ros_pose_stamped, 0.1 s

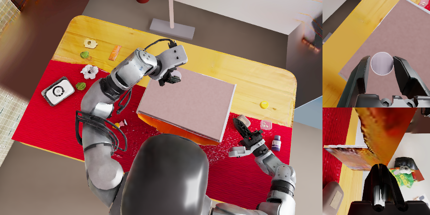R 299 -167 94, 63 77 -2, 5 -1 100, 0. L 358 68 188, 36 -53 -77, -83 -56 0, 37. Camera 57 20 787, 29 10 -95, 30 -95 -1
right_pose: {position: {x: 0.2994, y: -0.1668, z: 0.0935}, orientation: {x: 0.254, y: 0.669, z: 0.662, w: 0.222}}
right_gripper: {position: 0.0000}
left_pose: {position: {x: 0.3577, y: 0.0676, z: 0.1884}, orientation: {x: 0.829, y: -0.444, z: 0.301, w: 0.160}}
left_gripper: {position: 0.0368}

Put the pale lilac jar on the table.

right_pose: {position: {x: 0.2995, y: -0.1666, z: 0.0936}, orientation: {x: 0.254, y: 0.669, z: 0.662, w: 0.223}}
left_pose: {position: {x: 0.3413, y: 0.1227, z: 0.1836}, orientation: {x: 0.829, y: -0.442, z: 0.300, w: 0.164}}
left_gripper: {position: 0.0000}
